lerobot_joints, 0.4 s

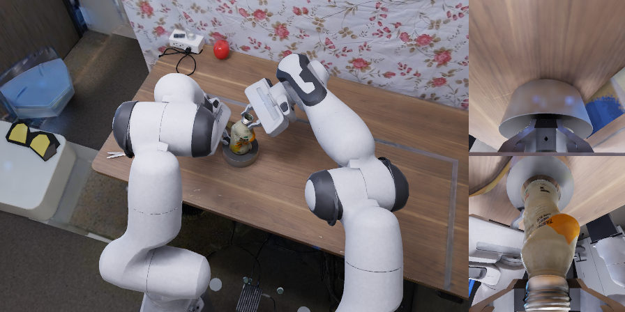R joints 23 52 4 -68 55 93 105, 558 206 206, -58 65 -48, -76 -65 4, 35. L joints 8 33 4 -117 -54 125 9, 546 281 62, 0 -64 -76, 100 1 0, 0. Camera -143 2 1225, 47 17 -86, 33 -94 0
{"right_j1.pos": 22.9, "right_j2.pos": 51.8, "right_j3.pos": 3.7, "right_j4.pos": -68.2, "right_j5.pos": 54.7, "right_j6.pos": 92.6, "right_j7.pos": 104.9, "right_grip.pos": 45, "left_j1.pos": 8.4, "left_j2.pos": 32.8, "left_j3.pos": 4.4, "left_j4.pos": -116.8, "left_j5.pos": -53.7, "left_j6.pos": 124.6, "left_j7.pos": 8.7, "left_grip.pos": 0}

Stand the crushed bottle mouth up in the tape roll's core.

{"right_j1.pos": 23.0, "right_j2.pos": 51.9, "right_j3.pos": 3.7, "right_j4.pos": -68.3, "right_j5.pos": 54.7, "right_j6.pos": 92.8, "right_j7.pos": 104.6, "right_grip.pos": 0, "left_j1.pos": 8.3, "left_j2.pos": 33.2, "left_j3.pos": 4.4, "left_j4.pos": -116.6, "left_j5.pos": -53.7, "left_j6.pos": 124.8, "left_j7.pos": 8.8, "left_grip.pos": 0}
